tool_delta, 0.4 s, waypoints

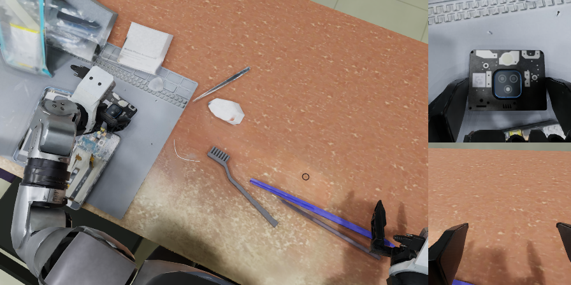R 316 642 89, 20 35 91, 97 5 -23, 81. L -203 717 302, 34 83 44, 79 -1 -61, 69. Camera 731, 0 95 31, 100 0 0

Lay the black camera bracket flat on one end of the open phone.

R500500500 L514499477500497499490
